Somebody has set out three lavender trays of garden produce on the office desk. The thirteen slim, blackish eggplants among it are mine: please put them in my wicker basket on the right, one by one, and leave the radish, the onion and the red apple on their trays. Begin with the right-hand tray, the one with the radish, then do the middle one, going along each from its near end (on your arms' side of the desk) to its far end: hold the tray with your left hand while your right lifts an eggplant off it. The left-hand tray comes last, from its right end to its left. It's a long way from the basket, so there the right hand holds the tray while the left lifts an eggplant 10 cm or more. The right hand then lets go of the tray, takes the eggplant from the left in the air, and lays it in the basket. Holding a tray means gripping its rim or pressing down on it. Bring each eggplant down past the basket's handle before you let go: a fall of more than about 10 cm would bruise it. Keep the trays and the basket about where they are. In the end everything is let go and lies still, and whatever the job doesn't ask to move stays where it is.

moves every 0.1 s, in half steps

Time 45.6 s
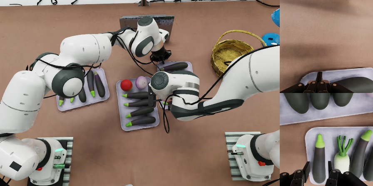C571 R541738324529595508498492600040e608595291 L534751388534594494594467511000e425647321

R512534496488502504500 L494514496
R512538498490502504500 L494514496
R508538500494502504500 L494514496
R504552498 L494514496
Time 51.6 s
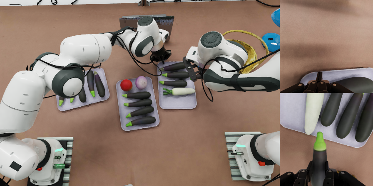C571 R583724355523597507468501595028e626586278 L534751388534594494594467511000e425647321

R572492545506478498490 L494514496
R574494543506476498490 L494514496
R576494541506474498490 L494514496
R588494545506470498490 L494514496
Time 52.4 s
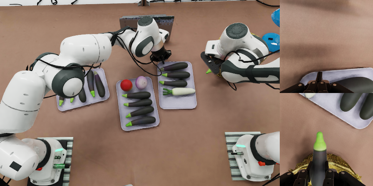C571 R604724368520597511448501585028e631585278 L534751388534594494594467511000e425647321

R575496525506476498490 L494514496
R579496523506476498490 L494514496
R581498521506474496490 L494514496
R591498521506472496490 L494514496
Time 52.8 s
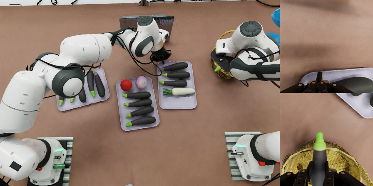C571 R615725372519597513439501579028e633585278 L534751388534594494594467511000e425647321

R575498515504476498490 L494514496
R575500515504476498490 L494514496
R577504517504474498490 L494514496
R587508521504472498490 L494514496
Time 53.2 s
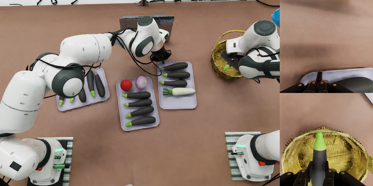C571 R627725375516597515431500572028e636585279 L534751388534594494594467511000e425647321

R569508517504478498490 L494514496
R556534512502482498490 L494514496
R540562512502482496490 L494514496
R526562509500486498490 L494514496
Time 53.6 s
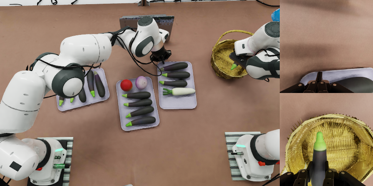C571 R636728377516597518425500566028e637586281 L534751388534594494594467511000e425647321

R516584505500490498490 L494514496
R508594502500494500490 L494514496
R504576504 L494514496
R504572504 L494514496
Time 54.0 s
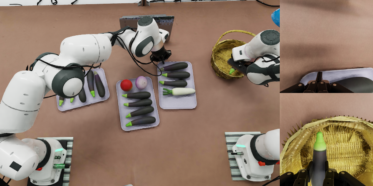C571 R637738376515597518423500564028e638588290 L534751388534594494594467511000e425647321

R506566508 L494514496
R508550510 L494514496
R508538510 L494514496
R504526510502498498515 L494514496
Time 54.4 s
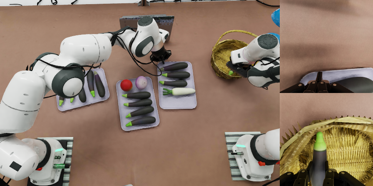C571 R639744375515597517423500564028e639591296 L534751388534594494594467511000e425647321

R502516510502498498515 L494514496
R502508508502498498515 L494514496
R504504508502498498512 L494514496
R506478502 L494514496
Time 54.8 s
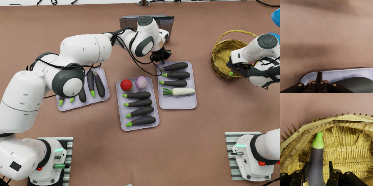C571 R639744376515597518423500564043e639591296 L534751388534594494594467511000e425647321

R508454496 L494514496
R500418488 L494514496
R493390478500500498500 L494514496
R463396465500508500500 L494514496
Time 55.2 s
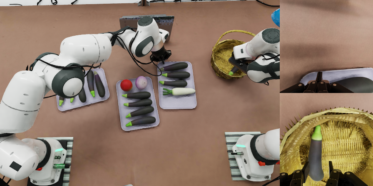C571 R639735378515597518424500565043e638588289 L534751388534594494594467511000e425647321

R440414456498514504500 L494514496
R430442453498516504500 L494514496
R418468453496518506500 L494514496
R412484457496524508500 L494514496
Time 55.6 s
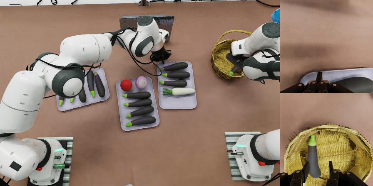C571 R628726374513598516429498571043e636585278 L534751388534594494594467511000e425647321

R406492458496528508500 L494514496
R431494467496522506500 L494514496
R431492469496522506500 L494514496
R427490473496524506500 L494514496
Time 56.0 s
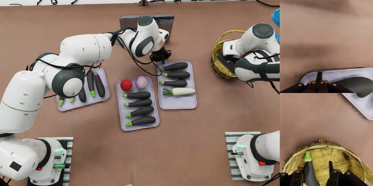C571 R617726369511599513438497578043e634585276 L534751388534594494594467511000e425647321

R415488473496528508500 L494514496
R431488479498522504500 L494514496
R427490479498522504500 L494514496
R423494479496524506500 L494514496
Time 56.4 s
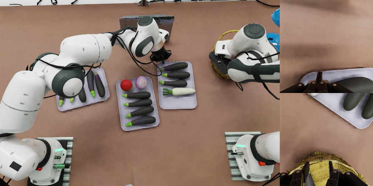C571 R606726366508599510447496585043e633585276 L534751388534594494594467511000e425647321

R411496477496528508500 L494514496
R429498483496522506500 L494514496
R425504483496522506500 L494514496
R421510485494524506500 L494514496
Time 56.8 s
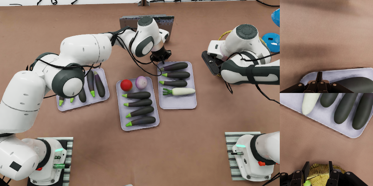C571 R595725363505599509457494590043e631585275 L534751388534594494594467511000e425647321

R407514482494528508500 L494514496
R422516487494522504500 L494514496
R418520489494522506500 L494514496
R414524489492524506500 L494514496
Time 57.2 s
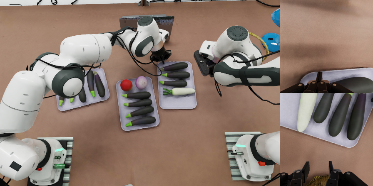C571 R586725361503600508466494594043e629585277 L534751388534594494594467511000e425647321

R402526486492528508500 L494514496
R422522491492522506500 L494514496
R418524489492522506500 L494514496
R414524489494524508500 L494514496
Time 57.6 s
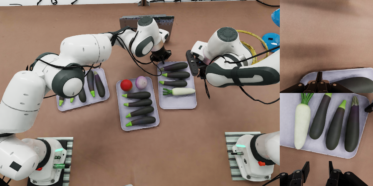C571 R574727359499600505478495597043e627587281 L534751388534594494594467511000e425647321

R400526486494528508500 L494514496
R418522489494522506500 L494514496
R414524489494522508500 L494514496
R410526491494524508500 L494514496
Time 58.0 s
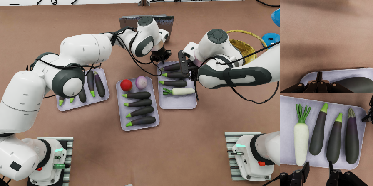C571 R563729356497600503488497599043e624588285 L534751388534594494594467511000e425647321

R404526488494526508500 L494514496
R416526491496522508500 L494514496
R422524493496520508500 L494514496
R432522495498518506500 L494514496
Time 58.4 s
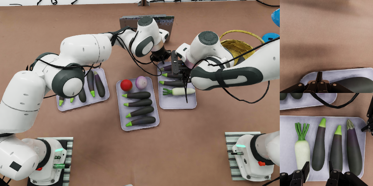C571 R553730354494600502498498600043e621590288 L534751388534594494594467511000e425647321

R438520498498518506500 L494514496
R442518498498516506500 L494514496
R448518498498514504500 L494514496
R454518498498512504500 L494514496
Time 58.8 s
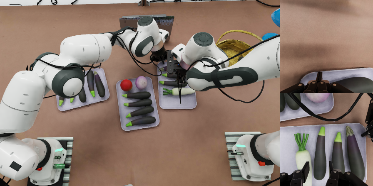C571 R547731354492600502505499600043e619591290 L534751388534594494594467511000e425647321

R458516498498510504500 L494514496
R460516498498508504500 L494514496
R460516498498508504500 L494514496
R460516496498510504500 L494514496
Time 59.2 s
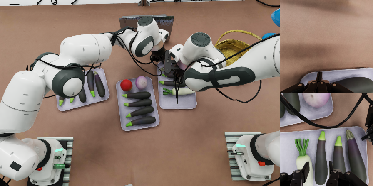C571 R544731353491600501508499600043e618592291 L534751388534594494594467511000e425647321

R466516497498508502500 L494514496
R472516499498506502500 L494514496
R478514499 L494514496
R480514501 L494514496
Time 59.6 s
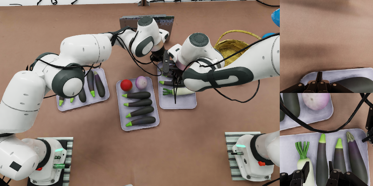C571 R542732353490600501509500600043e617592292 L534751388534594494594467511000e425647321

R482514499 L494514496
R482514499 L494514496
R484512499 L494514496
R490510502 L494514496
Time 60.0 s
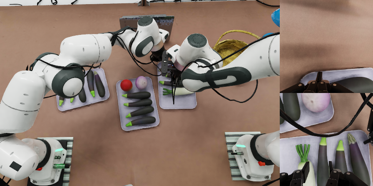C571 R540733353490599500510501599043e616593293 L534751388534594494594467511000e425647321

R496506504 L494514496
R502502504 L494514496
R504498504 L494514496
R504496502 L494514496
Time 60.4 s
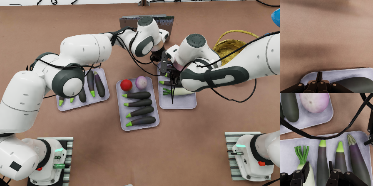C571 R540734353489599500511501599043e616594294 L534751388534594494594467511000e425647321

R502496500 L494514496
R502496498 L494514496
R502496498 L494514496
R504496498 L494514496
R504496500 L494514496
R504496500 L494514496
R504496500 L494514496
R506512506 L494514496
R507530514 L494514496
R504554512 L494514496
R500576508 L494514496
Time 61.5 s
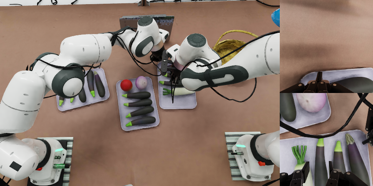C571 R540736355489599501512500599043e615595296 L534751388534594494594467511000e425647321

R496588502 L494514496
R494590498 L494514496
R492580500 L494514496
R492566502 L494514496
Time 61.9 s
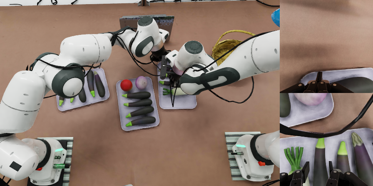C571 R541747354489599500511501599043e611599302 L534751388534594494594467511000e425647321

R492552504 L494514496
R492542506 L494514496
R494532506 L494514496
R494526506 L494514496
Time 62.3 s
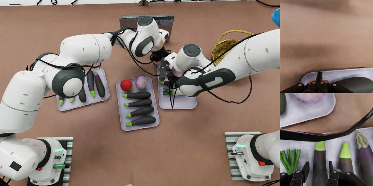C571 R540752354489599500511501599043e609601304 L534751388534594494594467511000e425647321

R496520506502498500460 L494514496
R496516506502498500460 L494514496
R496514504502498498460 L494514496
R496514504502498498471 L494514496
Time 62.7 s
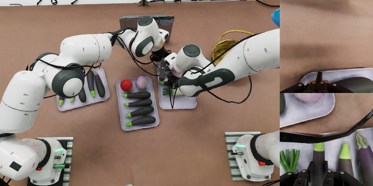C571 R540752354489599501511501599026e609602305 L534751388534594494594467511000e425647321

R498512502500498498474 L494514496
R498512502500498500474 L494514496
R498512502500500500474 L494514496
R500510500 L494514496
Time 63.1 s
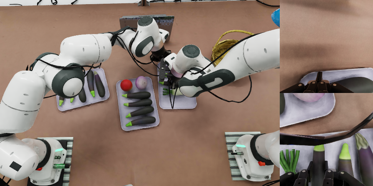C571 R540752354490599501511500599026e609602305 L534751388534594494594467511000e425647321

R504492500 L494514496
R508472498 L494514496
R520440501 L494514496
R534406503 L494514496
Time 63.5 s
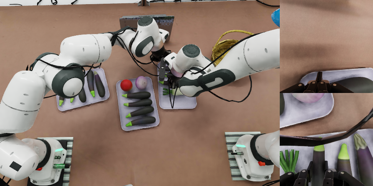C571 R540750355489599502511499599026e610601304 L534751388534594494594467511000e425647321

R560382506 L494514496
R582370503 L494514496
R598370502 L494514496
R602376500 L494514496
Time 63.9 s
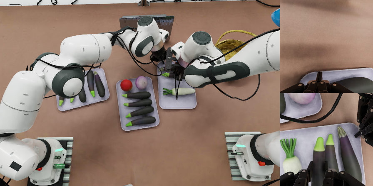C571 R548735361489599503512499599026e617594296 L534751388534594494594467511000e425647321

R578410489 L494514496
R551444480 L494514496
R527472469 L494514496
R515490467494496502490 L494514496
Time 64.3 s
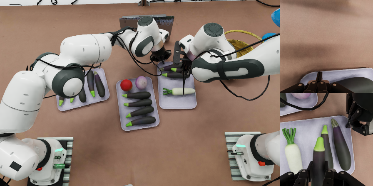C571 R554727362490599504512498599026e622590289 L534751388534594494594467511000e425647321

R513492470494496502490 L494514496
R513490474494496502490 L494514496
R513486480 L494514496
R510486488 L494514496
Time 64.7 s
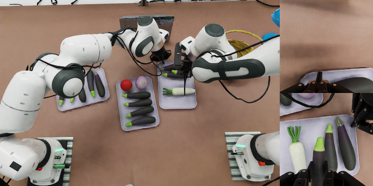C571 R555727359489599501510501599026e623589288 L534751388534594494594467511000e425647321

R508488492 L494514496
R504494496 L494514496
L492514496
L492514496
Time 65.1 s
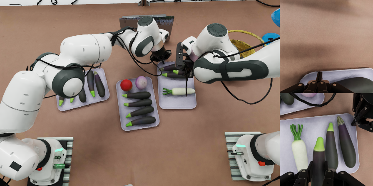C571 R556725358489599501510500599026e623588285 L534751388534594495594467511000e425647321

R496504502 L492514496
R496504504 L492514496
R496504504 L492514496
R496504504 L492514496
R496504504 L492514496
R496504504 L492514496
R496504504 L492514496
R496502504 L492514494
R524500509502492494490 L492514494
R552498514502482490490 L492514494
R579496523505472484490 L492498494
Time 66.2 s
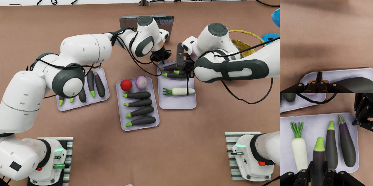C571 R559726359491600500505501600026e624588285 L534751388534594495594467511000e425647321

R601490532507466478490 L492482494
R599486530509468478490 L490474494
R601480528509468478490 L492448496
R601474528509466476490 L494422500
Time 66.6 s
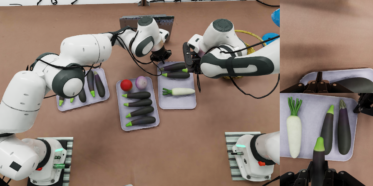C571 R571726364498600501489499599026e626588286 L535750389534594495594466511000e425647321

R597474524509468478490 L494408502
R601474524509468476490 L495398476502502506500
R605476524511466476490 L496394450504502510500
R599478520511468478490 L495402434506502512500
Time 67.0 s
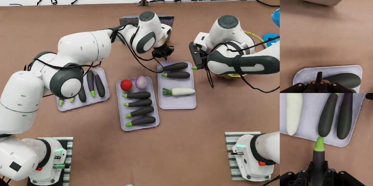C571 R583724368507600503474499596026e628587284 L538741389535594497593465508000e426643319

R601478520509466478490 L485428413509500518500
R605476522509464478490 L474452401511498520500
R593476520509468480490 L467468409511496518500
R593478522509464480490 L464478405513496519500
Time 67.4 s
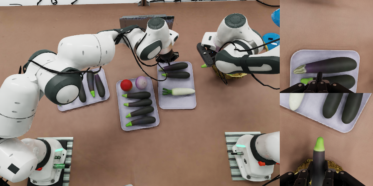C571 R596723373514599507458499591026e630587283 L540737377528596503596472505000e428634313

R593478524509458482490 L458482402517496521500
R573482519509466486490 L457478424513496517500
R567484519508462490490 L457476418515496517500
R563488520508458492490 L453474416517496519500
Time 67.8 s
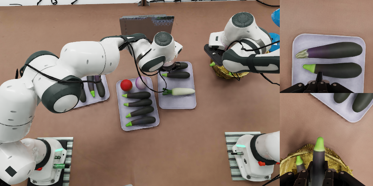C571 R606722376518598510442502582026e631586282 L540740366521597510598479502000e431628306

R552488514508464494490 L454474434513494515500
R548492514506462496490 L455474424515494515500
R544492512504458498490 L453474418517494517500
R534492509504464498490 L452474434513494515500
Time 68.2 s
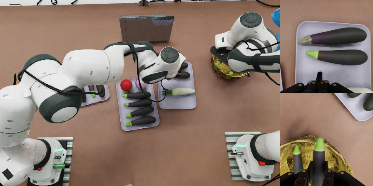C571 R612722379516598513428502569026e633586282 L539741355514597518599486500000e433624299

R534494509504462500490 L455474424515494515500
R532496509502458502490 L453474422517494515500
R526496505502468502490 L452474440514494513500
R526500509500466504490 L455478430514494513500
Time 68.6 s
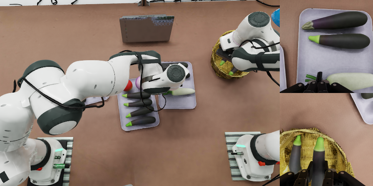C571 R617722381513598515416503555026e634586282 L538742344508596525600492498000e436621292

R523504515500462506490 L457482426515494515500
R518506513500470506490 L456480444512492512500
R517532517502476504490 L458492438510492512500
R513562519502480504490 L458502438510492512500
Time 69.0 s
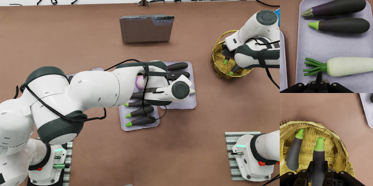C571 R620723383508598515409501541026e634587284 L539745334504595531600496497000e439620286

R507562516502486502490 L458498454508492510500
R507580514500492502490 L458508458506492508500
R507588514 L461516465504492506500
R505566516 L461510480504492504500
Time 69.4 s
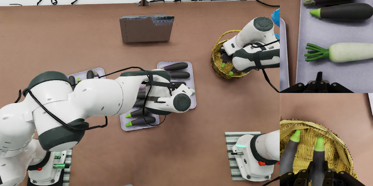C571 R620734383506599514407500538026e634589292 L537749327502594533600499497000e440620282

R509572518 L464500491502492502500
R509578522 L468490501502492502500
R507560520 L472482505500492500500
R507560518 L472478505502492500500
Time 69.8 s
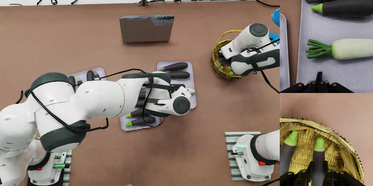C571 R622743384506599514407500537026e634593300 L536751326500594534600500498000e441621282

R505558516 L474478503500492500500
R503542514 L474478501500492500500
R500530510 L474478499
R498516510504498498519 L478488499
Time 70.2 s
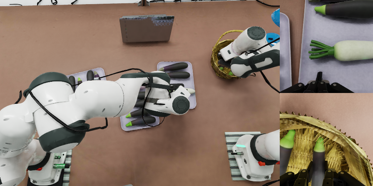C571 R624748385506599514407500537026e634596305 L535751326500594534600500500000e441620281

R496510506504498498519 L484500499
R496506504504498498519 L490512500
R498502502504498498514 L496520500
R498478496 L500520502
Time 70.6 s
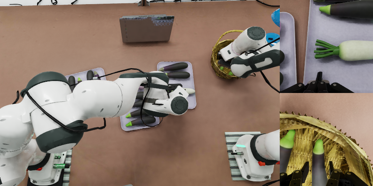C571 R624749385506599514407500537045e634596305 L533751326499594534600501501000e440619281

R498454490 L504520502
R495426482 L506520502
R493402472 L508520502
R495402464 L510520502
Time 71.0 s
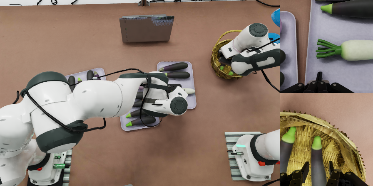C571 R622741386506599515407500537045e634593300 L532751326498594534600501502000e440619281

R492398458500500498500 L508520502
R486398455500502498500 L508522502
R486412459 L508520500
R461430463500514500500 L508522500
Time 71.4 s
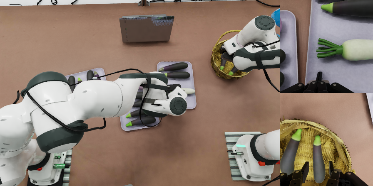C571 R620728383506599515408500538045e634588288 L531752326498594534600501502000e440619281

R441448462500526502500 L508522500
R439468466500526502500 L508520500
R425478467498532504500 L506520500
R419482471498538504500 L506520502
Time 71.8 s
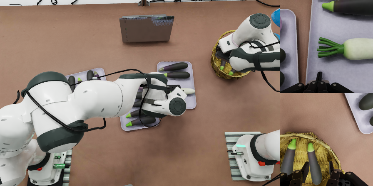C571 R611724379507599513413499550045e633586283 L531753326498594534600501502000e440619281

R431484479498534502500 L506520502
R423484483498536502500 L508518502
R417486483498540504500 L510516502
R429490485498536504500 L510514500
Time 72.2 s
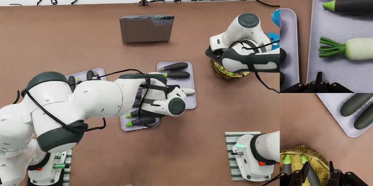C571 R600723376507599511424498565045e631586282 L530754326498594534600501502000e440619281

R423498485498536504500 L512514502
R416506487498540504500 L510514502
R428508491498534502500 L510514502
R418516491496538502500 L508514500
